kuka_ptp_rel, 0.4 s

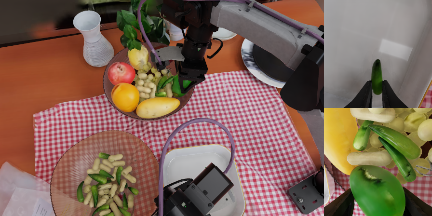R joints 21 138 134 -90 -21 -46, 397 -181 125, -18 31 -93, 89 -35 -29, 48. L joints -75 126 97 -48 3 17, 114 -58 49, 1 -23 -97, -100 3 -2, 10. Camera 117 25 698, 38 -19 -91, -45 -89 0

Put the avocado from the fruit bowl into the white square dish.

R: PTP_REL {A1 0.06, A2 -4.24, A3 -0.23, A4 0.19, A5 0.06, A6 0.24}
R: GRIP(43.6)
L: PTP_REL {A1 0.14, A2 1.29, A3 -0.15, A4 0.10, A5 0.41, A6 0.12}
L: GRIP(5.0)
